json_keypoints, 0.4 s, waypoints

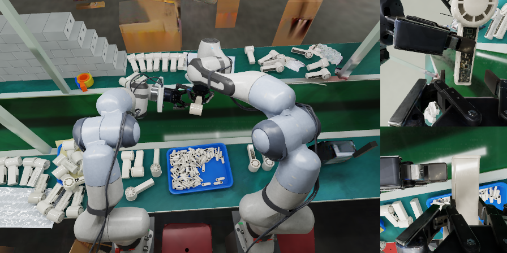R 563 -59 256, -19 14 -97, -24 -97 -9, 36. L 611 -35 238, -19 -98 -11, -45 18 -87, 66. Camera -134 19 1192, 52 -3 -86, -6 -100 -1
{"right": {"points": [586.3, -75.4, 373.0, 569.9, -31.6, 259.0, 556.4, -85.5, 253.9]}, "left": {"points": [633.4, 82.3, 251.2, 591.2, -26.9, 200.9, 629.9, -42.7, 275.8]}}

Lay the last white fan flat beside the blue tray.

{"right": {"points": [585.9, -74.3, 373.0, 565.1, -47.8, 257.3, 560.3, -67.2, 255.5]}, "left": {"points": [639.2, 46.8, 239.3, 593.0, -62.0, 191.7, 628.6, -76.8, 268.2]}}
